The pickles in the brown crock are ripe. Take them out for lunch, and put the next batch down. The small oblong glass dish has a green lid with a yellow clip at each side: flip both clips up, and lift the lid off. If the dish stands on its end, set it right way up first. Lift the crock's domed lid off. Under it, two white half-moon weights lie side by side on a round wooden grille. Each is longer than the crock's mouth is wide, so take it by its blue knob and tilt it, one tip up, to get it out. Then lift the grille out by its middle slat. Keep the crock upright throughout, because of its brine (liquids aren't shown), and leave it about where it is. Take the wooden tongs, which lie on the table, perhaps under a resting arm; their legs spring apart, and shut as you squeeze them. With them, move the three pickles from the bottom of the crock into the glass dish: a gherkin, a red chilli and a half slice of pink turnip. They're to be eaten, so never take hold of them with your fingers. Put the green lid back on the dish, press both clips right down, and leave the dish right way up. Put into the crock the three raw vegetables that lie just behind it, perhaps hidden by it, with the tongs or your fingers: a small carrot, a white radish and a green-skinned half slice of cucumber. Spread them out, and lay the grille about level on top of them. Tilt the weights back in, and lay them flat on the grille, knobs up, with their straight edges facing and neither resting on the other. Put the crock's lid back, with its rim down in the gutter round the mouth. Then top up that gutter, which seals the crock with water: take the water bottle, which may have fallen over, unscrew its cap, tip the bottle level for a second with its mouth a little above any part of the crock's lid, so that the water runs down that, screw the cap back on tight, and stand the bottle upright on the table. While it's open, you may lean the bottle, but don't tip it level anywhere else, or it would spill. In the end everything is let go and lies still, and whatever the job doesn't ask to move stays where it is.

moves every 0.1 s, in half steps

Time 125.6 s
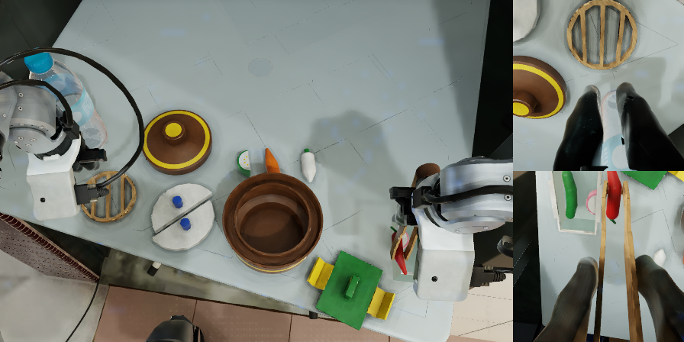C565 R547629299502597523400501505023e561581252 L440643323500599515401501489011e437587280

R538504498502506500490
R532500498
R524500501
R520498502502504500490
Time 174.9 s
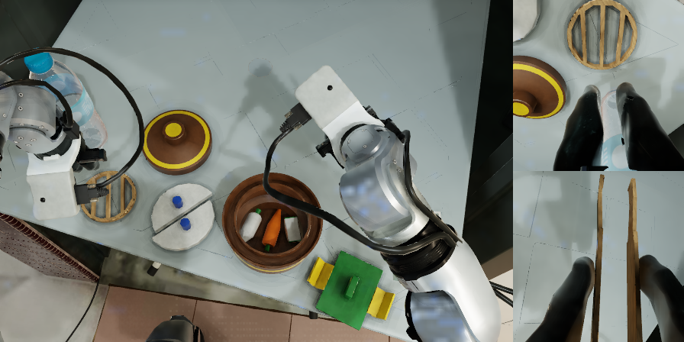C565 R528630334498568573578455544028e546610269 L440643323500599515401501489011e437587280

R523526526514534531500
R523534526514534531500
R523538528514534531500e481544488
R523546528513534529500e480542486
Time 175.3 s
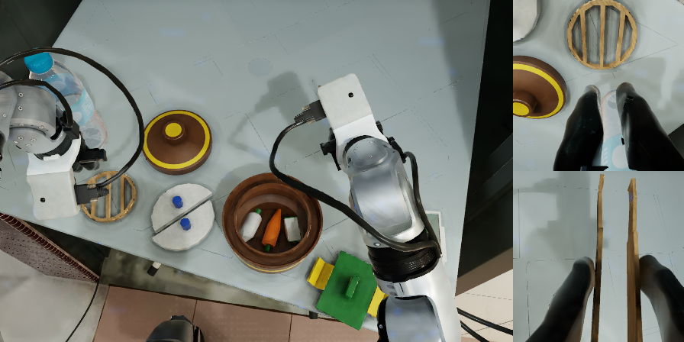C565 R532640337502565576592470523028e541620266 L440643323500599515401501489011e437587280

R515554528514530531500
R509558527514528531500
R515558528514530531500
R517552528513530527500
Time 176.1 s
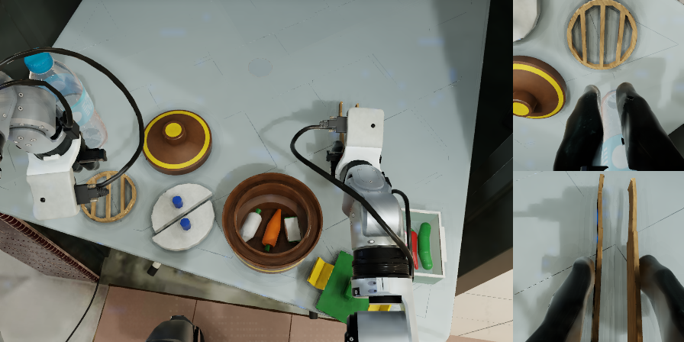C565 R537662342508562578600499491028e534628263 L440643323500599515401501489011e437587280

R495504513508500501500
R493510511506498499500
R493508509
R489500511508498499500
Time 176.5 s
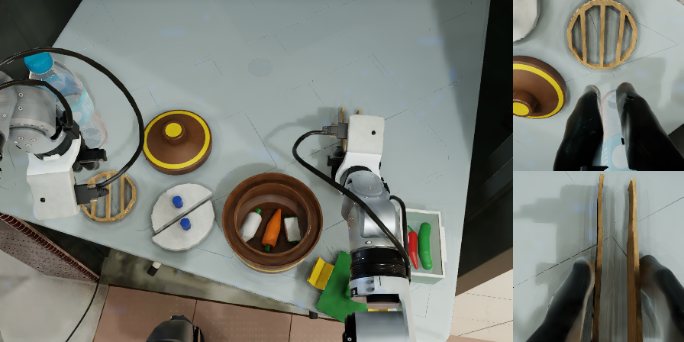C565 R537667342509562578599500489028e533628264 L440643323500599515401501489011e437587280

R489496513508498499500
R489496513508498499500
R491496511506496497500
R489496511506496497500
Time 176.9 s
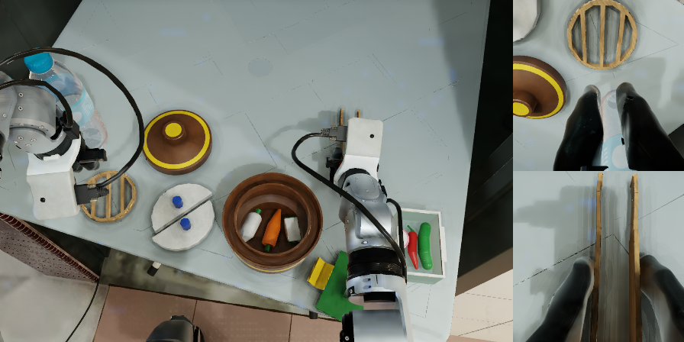C565 R537668343509560579599500488028e532628264 L440643323500599515401501489011e437587280

R489494509504496498515
R489492507504496498515
R491490505502496498507
R491488507504496498500
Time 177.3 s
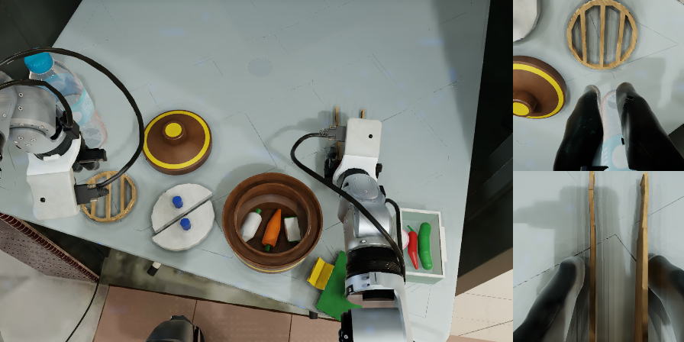C565 R537669343509560579599500489041e532627264 L440643323500599515401501489011e437587280

R491488507504496498500
R491488507
R491488505
R494490505
R496494504
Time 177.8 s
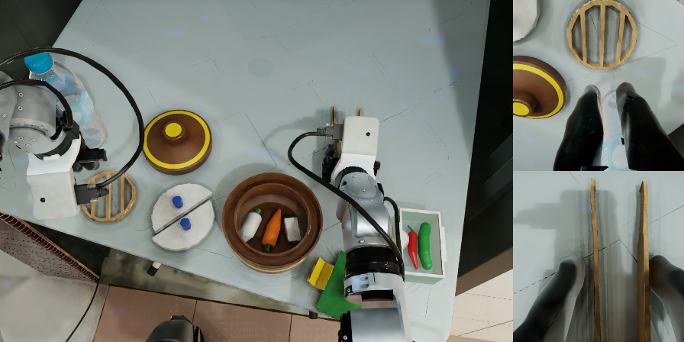C565 R536668344508559580600499490041e532628264 L440643323500599515401501489011e437587280

hold
hold
hold
hold
hold
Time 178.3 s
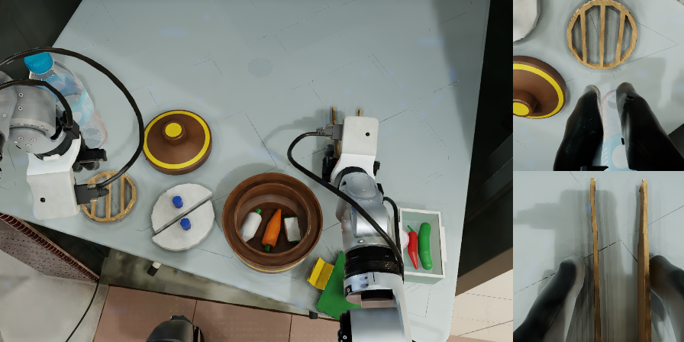C565 R536668344508559580600499490041e532628264 L440643323500599515401501489011e437587280

hold
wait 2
R506468495
R511438489
R525434471502502502500
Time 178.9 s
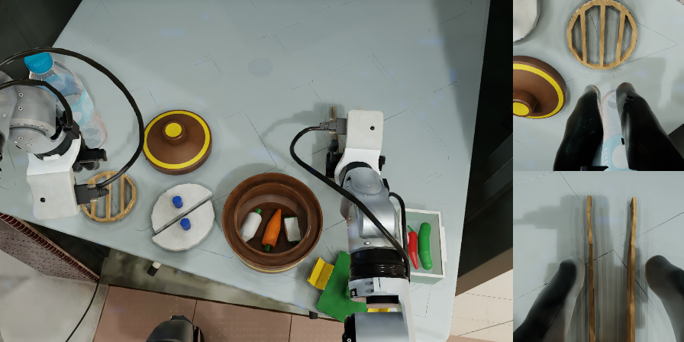C565 R537661343509558581600498490041e534629262 L440643323500599515401501489011e437587280

R539450453502504502500
R546462446502506502500
R542464443504506502494
R539468437504508502494
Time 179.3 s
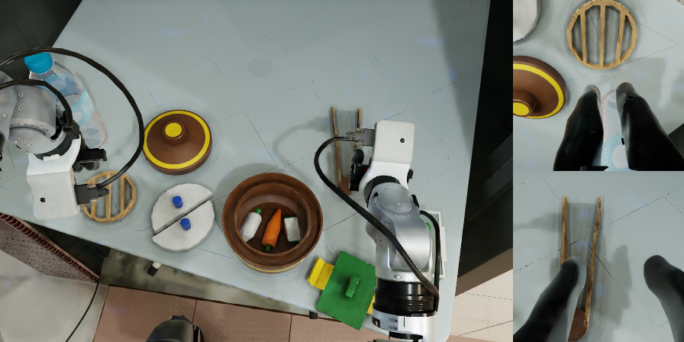C565 R545655334512557581599498487038e539633255 L440643323500599515401501489011e437587280

R537470435504508502500
R528476428504508502500
R521484421504508502500
R517488422506506501500
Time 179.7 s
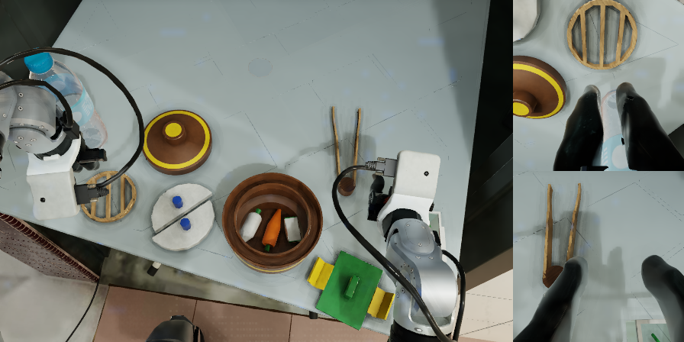C565 R550652321516555582598499482036e541638245 L440643323500599515401501489011e437587280

R507490421506506499494
R501494419506506499494
R499494420504508500500
R491496421504508500500
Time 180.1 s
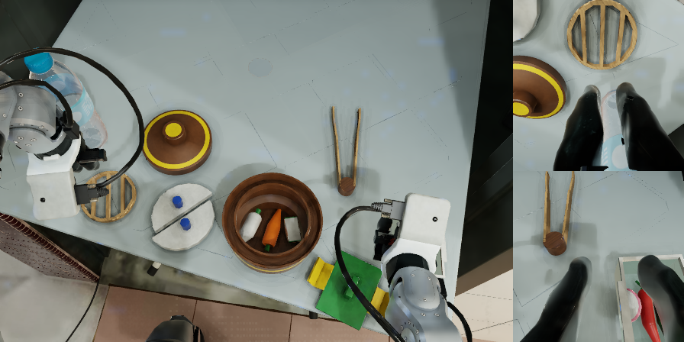C565 R549651307519553583598499478031e538642233 L440643323500599515401501489011e437587280

R483502419504508500500
R479504424504508500500
R468506431506508499500
R458510436506506497500
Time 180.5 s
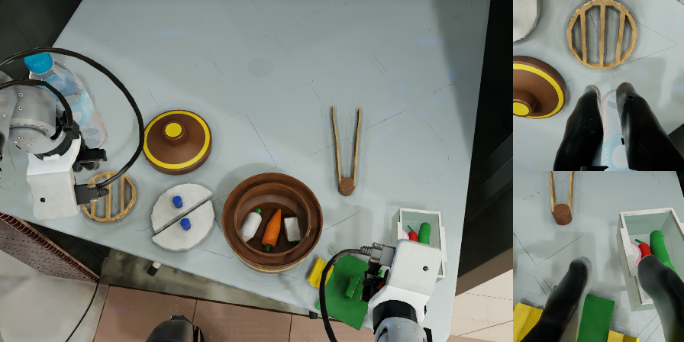C565 R544653294522551583596501474031e533644220 L440643323500599515401501489011e437587280

R455512443504506498500
R470504463
R471504473504504500500e497484454
R473512473e501482456
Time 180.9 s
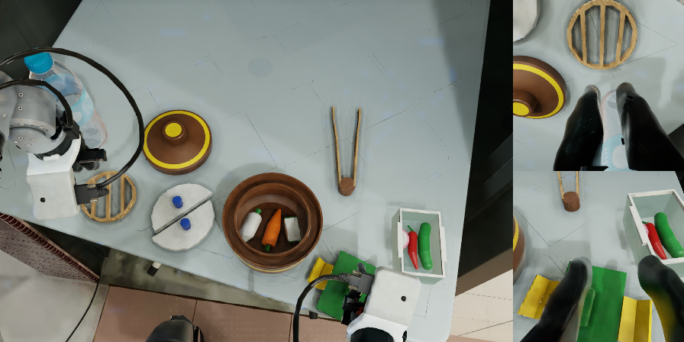C565 R540653289526548584596499471031e529642211 L440643323500599515401501489011e437587280

R469516471
R471516475498502502500
R481514476
R484514480
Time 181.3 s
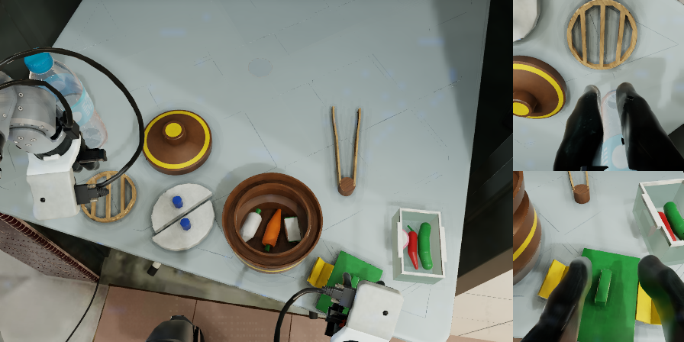C565 R535654286526547584595500470031e528640205 L440643323500599515401501489011e437587280

R486514480
R488516479496504500500
R488516479
R488514479e504488481
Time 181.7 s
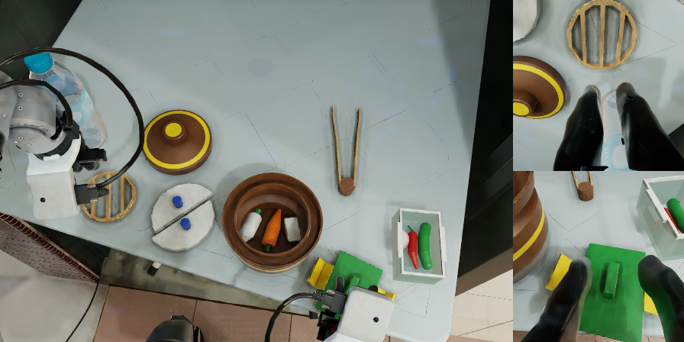C565 R533655284528545585595500469031e528639203 L440643323500599515401501489011e437587280

R492512483e508490485
R494512487
R496514486494500503500
R498514486494500503500
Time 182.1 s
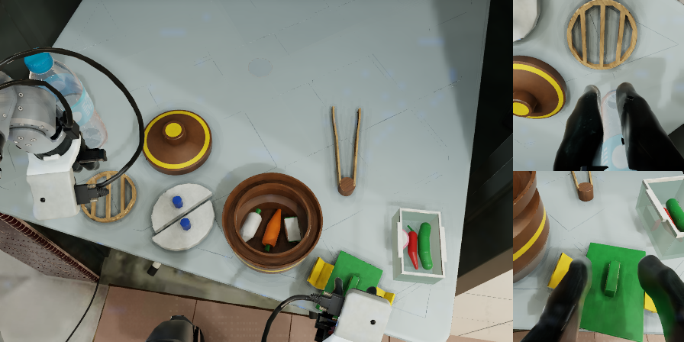C565 R532655284529545585595500468031e529639202 L440643323500599515401501489011e437587280

R498514486494500503500
R498514486494502501500
R499508490
R499504494
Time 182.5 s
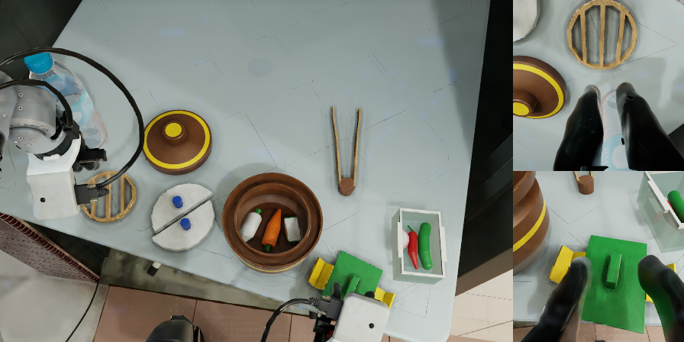C565 R532656283528547584595500468031e528638201 L440643323500599515401501489011e437587280

hold
hold
hold
hold
R503514508
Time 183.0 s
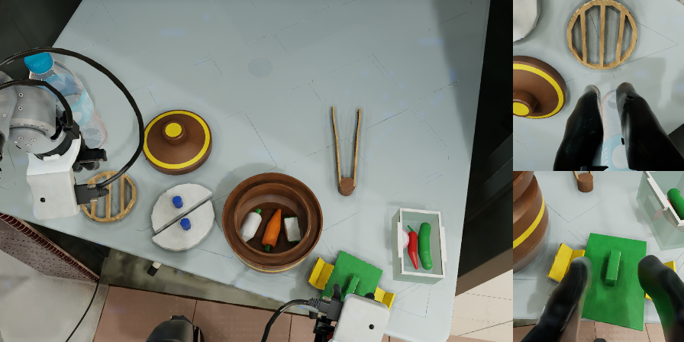C565 R532657282528547584595500468031e528638201 L440643323500599515401501489011e437587280

R506526513
R506532513
R508526513
R507522511
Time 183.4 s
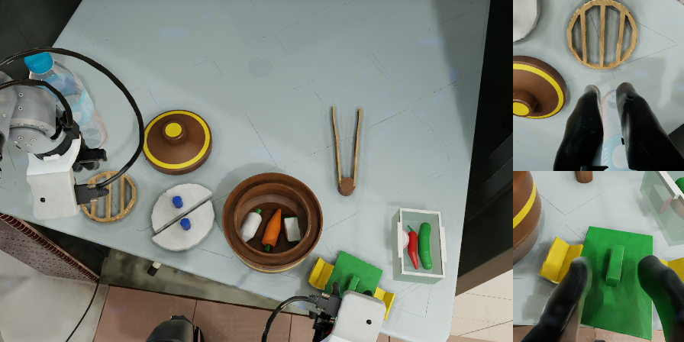C565 R532662284528548583595500468031e529638202 L440643323500599515401501489011e437587280

R505518509
R505516507
R505514509
R505514509
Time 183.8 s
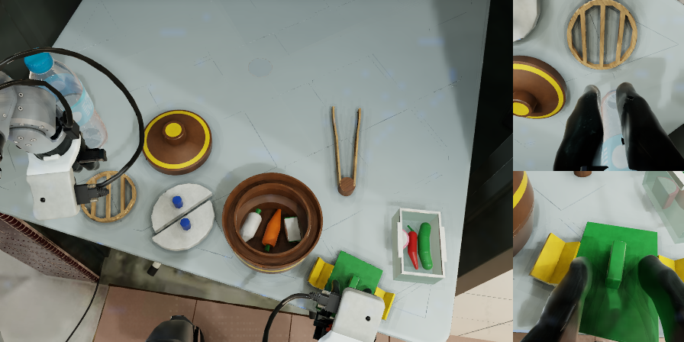C565 R533664285528548583595499468031e529639203 L440643323500599515401501489011e437587280

R505514507
R503508506500500500469
R502504504500500500469
R502500502500502500484
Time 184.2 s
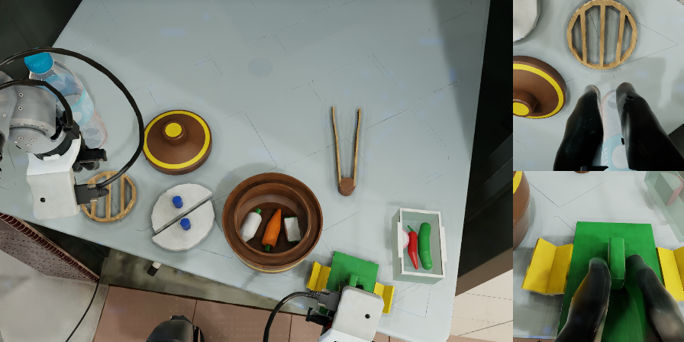C565 R533666286528548583595500468010e529639204 L440643323500599515401501489011e437587280

R502500502500502500491
R502500502500500500491
R502500502500500500491
hold
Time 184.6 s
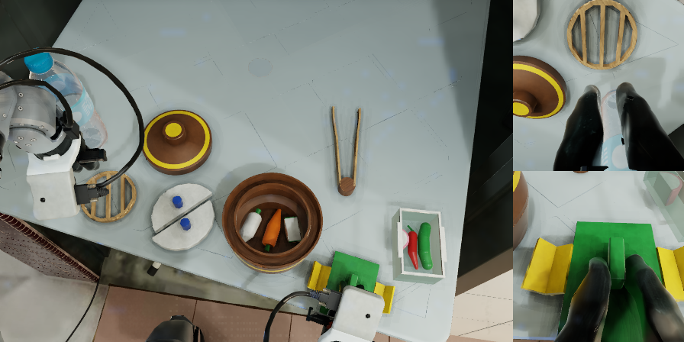C565 R533666286529548583595500468010e529639204 L440643323500599515401501489011e437587280

hold
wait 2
R502474484500498500491
R507446469
R514426444502492500491
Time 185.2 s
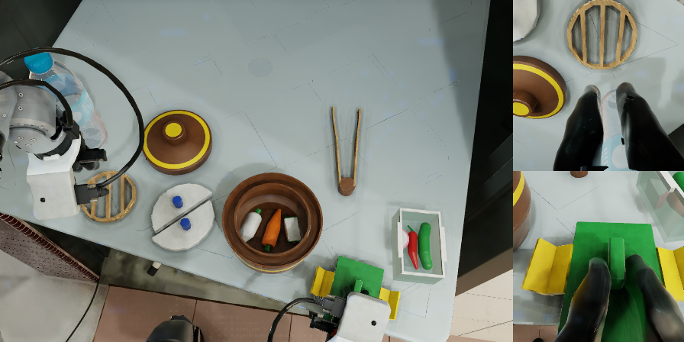C565 R534661282528548583595499469010e531636200 L440643323500599515401501489011e437587280

R519426423502490500491
R538442431504486500491
R547454452509486505491
R553460474511494507491
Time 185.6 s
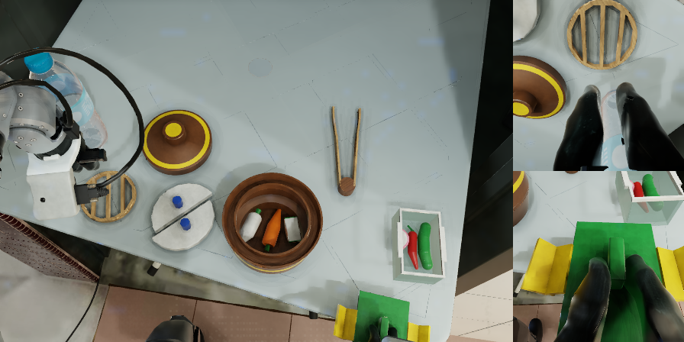C565 R541654269521550584597498477010e543620189 L440643323500599515401501489011e437587280

R561470509510492501491
R564482535508490499491e553482526
R563492543504490498491e558490536
R545498523
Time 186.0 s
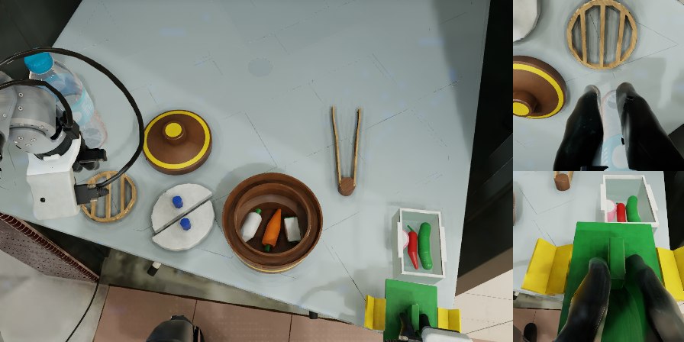C565 R550652274515547587599499484010e551615192 L440643323500599515401501489011e437587280

R535496524500500500491
R527496529
R526496531500498498491
R523500524
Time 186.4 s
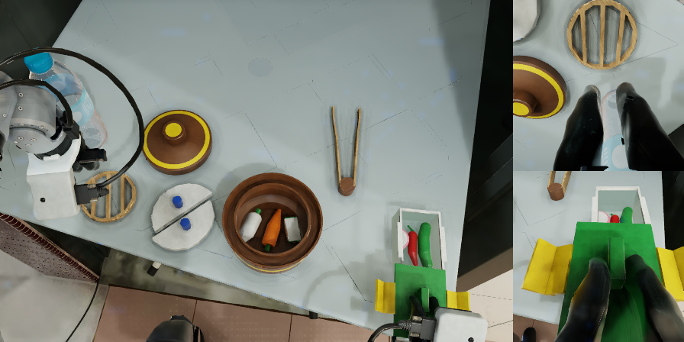C565 R553651279513547587599500485010e554617196 L440643323500599515401501489011e437587280

R522500518500498496491
R520498518
R518498516
R518496516
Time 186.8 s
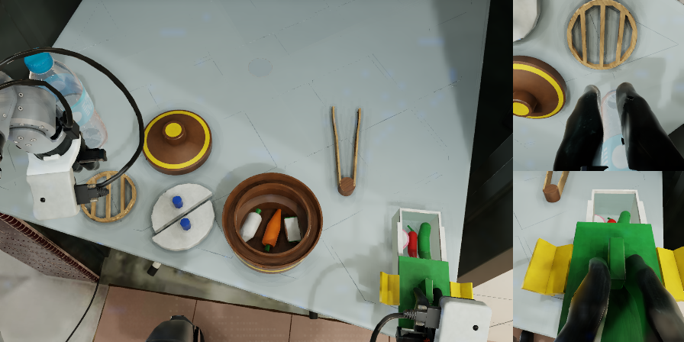C565 R555652281512547587599499487010e556618198 L440643323500599515401501489011e437587280

R518498514e516492516
R516498512500500498491e516492514
R513496509
R513494507
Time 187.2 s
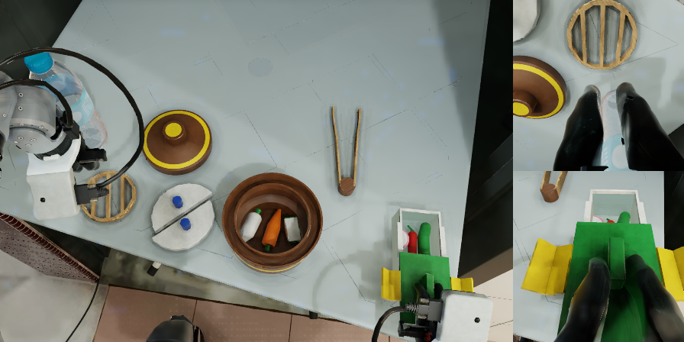C565 R556652283511548587599500487010e558617200 L440643323500599515401501489011e437587280

R513492505
R511492505
R510492503
R510492503
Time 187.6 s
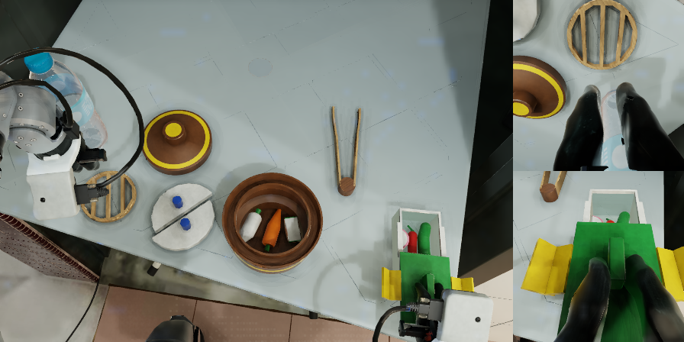C565 R556652283511548587599500487010e558617201 L440643323500599515401501489011e437587280

R510492503
R506496503
R504498502
hold
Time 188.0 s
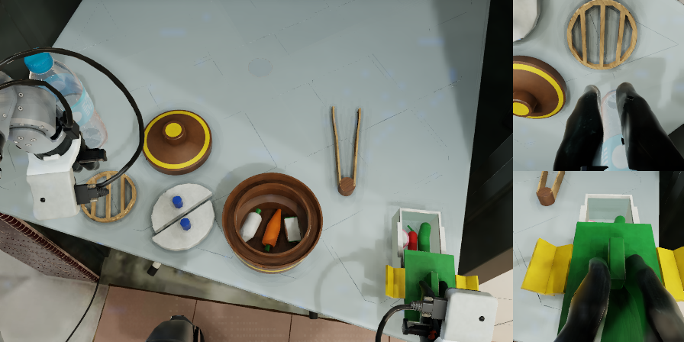C565 R557652284512547587599499487010e559617202 L440643323500599515401501489011e437587280

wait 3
R499498528496498504491
R499498559493498511491
R500504550491500511491
R501514542487500514491
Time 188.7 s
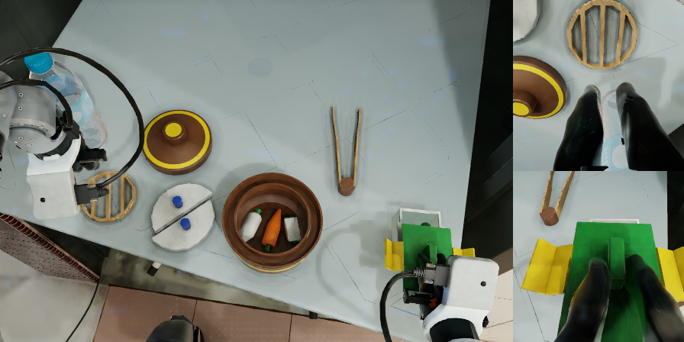C565 R557650293508548587599503489010e562619210 L440643323500599515401501489011e437587280

R501514542489500513491
R500506550491500513491
R501522526491500507491
R501530508492500503491
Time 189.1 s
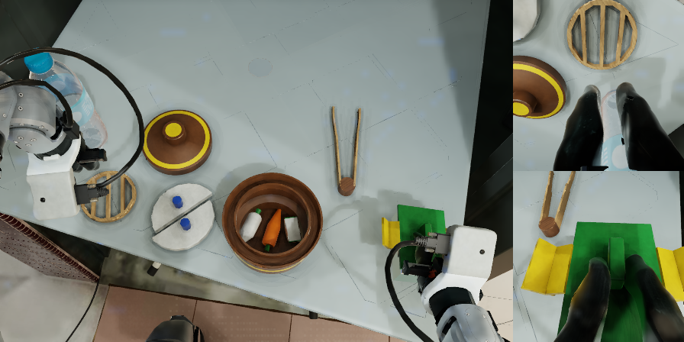C565 R557652300505553585599509488010e563621217 L440643323500599515401501489011e437587280

R502526502
R501512506
R505500509
R509500511
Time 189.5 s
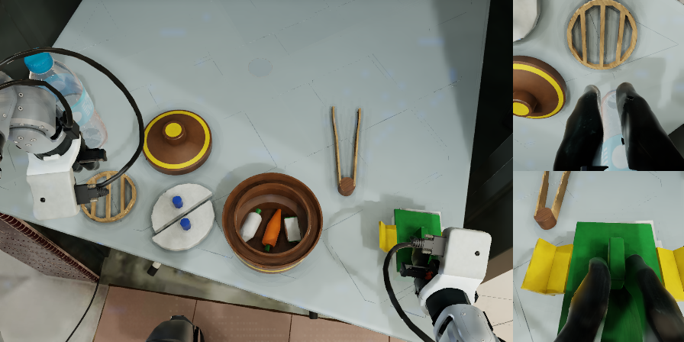C565 R557654300505554584599510488010e563622218 L440643323500599515401501489011e437587280

R514498513
R516498514
R511502509503500492491
R504506504506500485491
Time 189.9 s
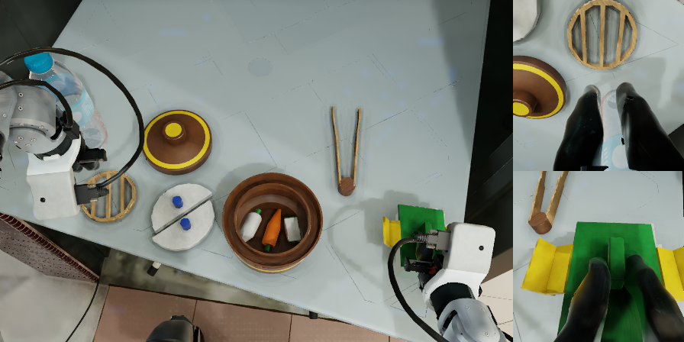C565 R559654302505552585599509489010e563622219 L440643323500599515401501489011e437587280

R502510502508500481491
R498512500508500479491
R496510498504500485491
R495508494499500492491
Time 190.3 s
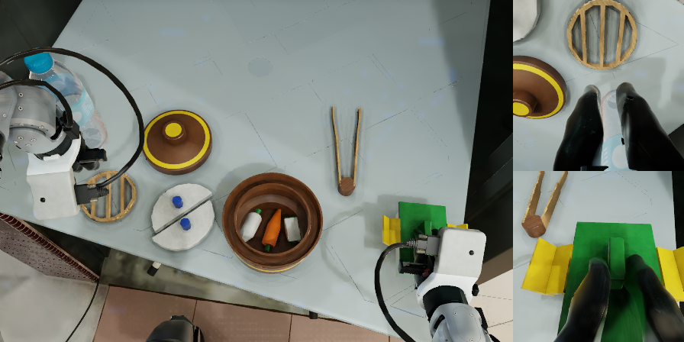C565 R559654302510546588599500488010e562624218 L440643323500599515401501489011e437587280

R495510494496500498517
R495512494494500499517
R498508496496500500513
R496506498
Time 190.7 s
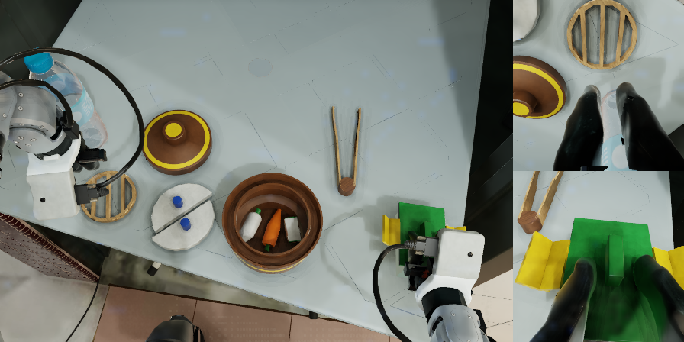C565 R559655302512547587599499487025e562624218 L440643323500599515401501489011e437587280

R496506498
R496504498
R496506498
R496504498
R498504498
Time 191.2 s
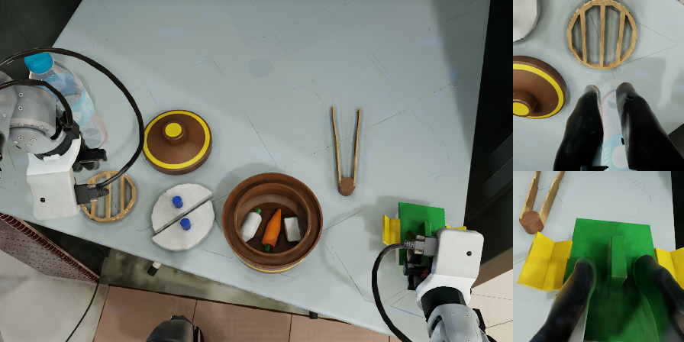C565 R559655302511547587599499488025e562624218 L440643323500599515401501489011e437587280

R498504496
R500504498
R500504498
R500504498
R500504498
R500504498
R500480498
R500458496
R501442474505500511500
R503426459514504520500
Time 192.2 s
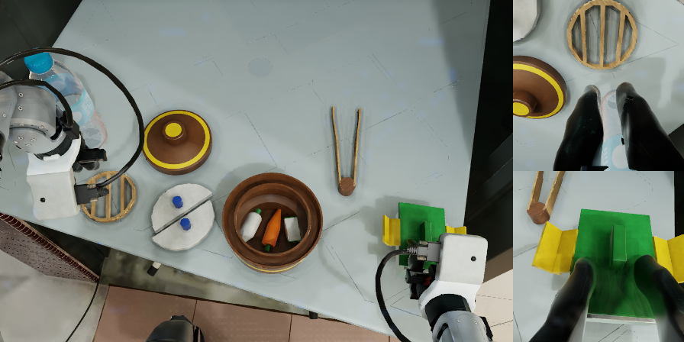C565 R558653296509553585599502488026e563621216 L440643323500599515401501489011e437587280

R503434475518504516500
R503442506519502506500
R504460518514502500500
R506474513510502499500
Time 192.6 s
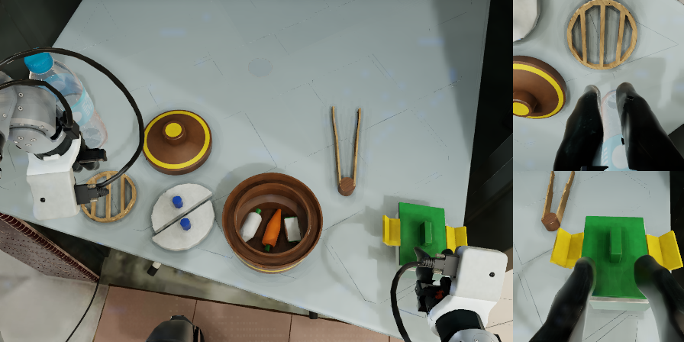C565 R557648294506549587599509488026e563618211 L440643323500599515401501489011e437587280

R507478511510502497500
R507480509508502497500
R507484507506502497500
R505490506
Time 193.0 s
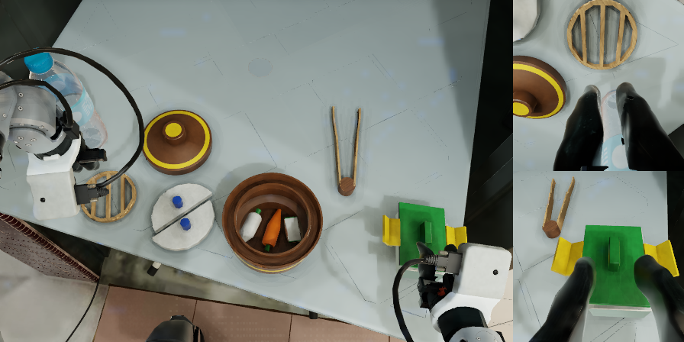C565 R558646295507547588599508488026e563618211 L440643323500599515401501489011e437587280

R502494504
hold
hold
hold
R500514514
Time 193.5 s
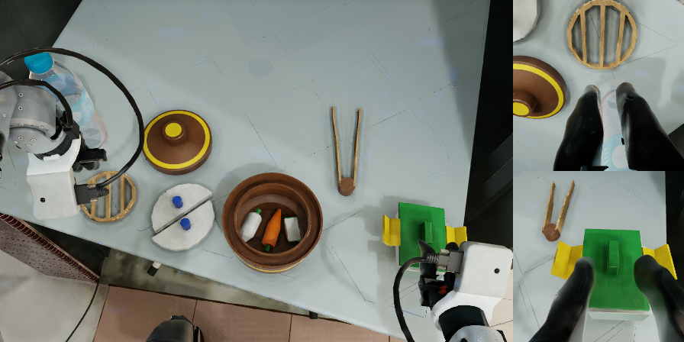C565 R558645296507546588599508488026e563618212 L440643323500599515401501489011e437587280

R501524524498502500500
R501534524
R502538516492502499500
R501534512494502499500
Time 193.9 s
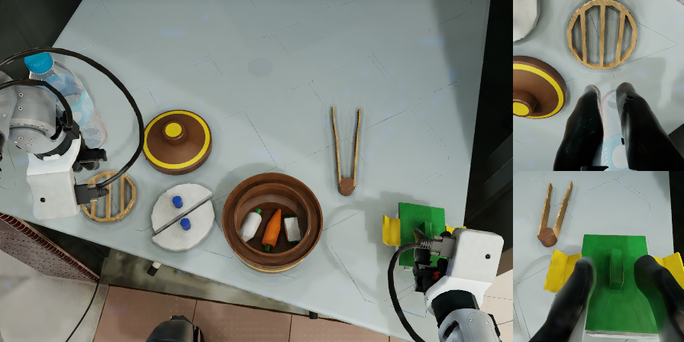C565 R558649301508546588599508487026e563621216 L440643323500599515401501489011e437587280

R501530510
R501526508
R501520508
R499516508
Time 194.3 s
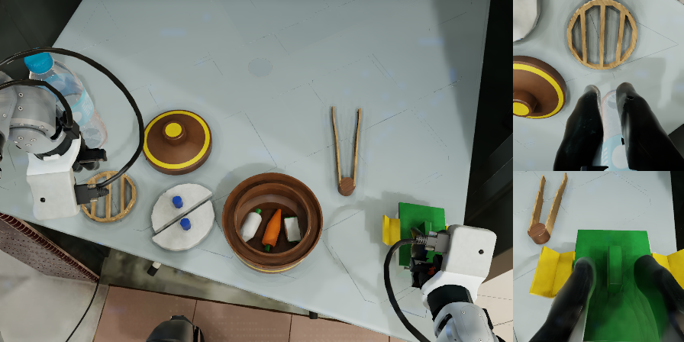C565 R559652302509548587599508485026e562623218 L440643323500599515401501489011e437587280

R499516508
R499514508
R498512504498498500474
R496506502500498500474
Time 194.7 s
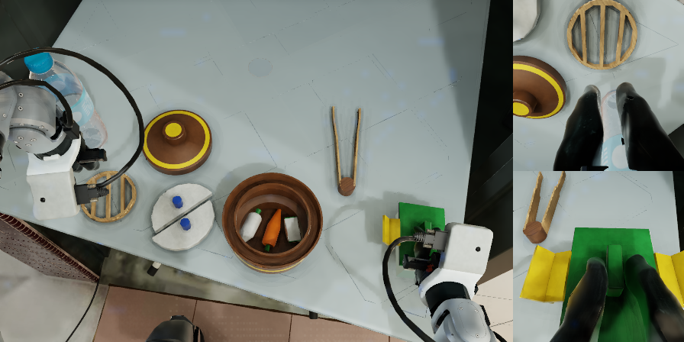C565 R559654303509548587599508486011e562624219 L440643323500599515401501489011e437587280

R496504500500498500488
R496504500500500500491
R496504500498500500491
R496504500498500500491
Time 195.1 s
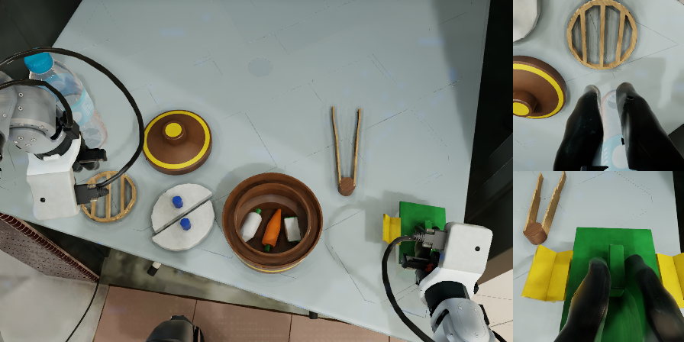C565 R559654304509547588599507485010e562625220 L440643323500599515401501489011e437587280

R496504498
R498504498
R498504498
R498504498
R498502498
R498502498
R498502498
hold
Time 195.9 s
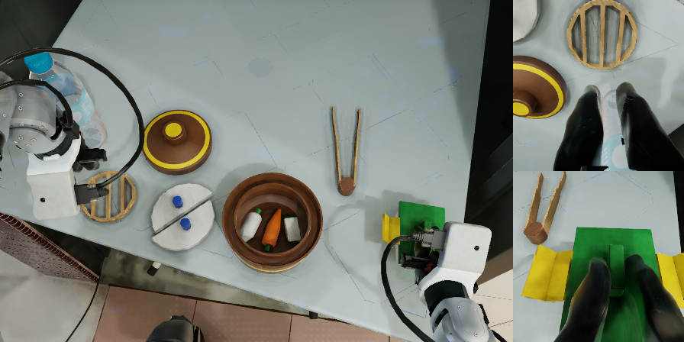C565 R559654304509548587599507486010e562625220 L440643323500599515401501489011e437587280

hold
R499476494
R499452492
R496440468502498498491
R497434454507498495491
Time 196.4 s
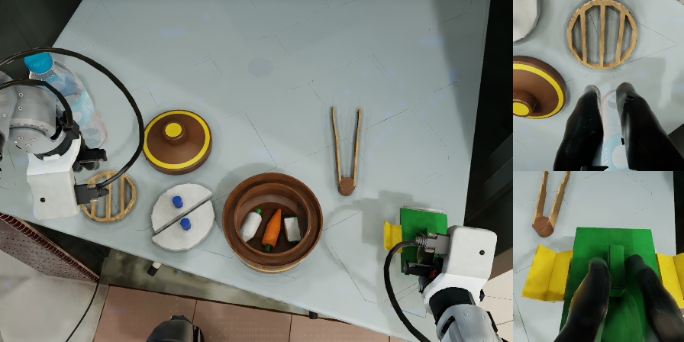C565 R558651298508552585599506487010e563621216 L440643323500599515401501489011e437587280

R494440448509498493491
R497442476513500492491
R498466486513500494491
R502490486509500495491
